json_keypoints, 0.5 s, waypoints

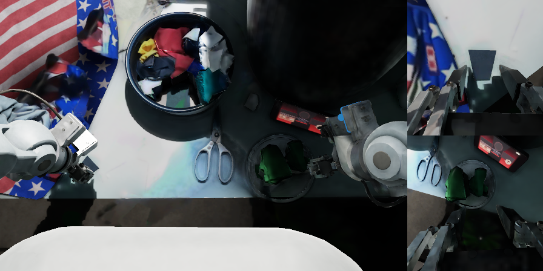R 325 -246 178, 17 15 -97, 32 -94 -9, 49. L 350 271 20, 10 -10 -99, -69 -72 0, 50. Camera 87 -10 1174, 29 0 -96, 1 -100 0
{"right": {"points": [304.4, -263.9, 295.3, 313.7, -213.2, 181.5, 335.9, -278.3, 175.3]}, "left": {"points": [338.1, 282.5, 138.5, 326.1, 245.4, 19.7, 374.3, 296.1, 19.6]}}

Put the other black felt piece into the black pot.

{"right": {"points": [304.3, -264.0, 295.2, 313.6, -212.9, 181.6, 336.0, -278.7, 175.2]}, "left": {"points": [338.8, 283.9, 130.5, 327.0, 247.0, 11.7, 374.9, 297.7, 11.7]}}
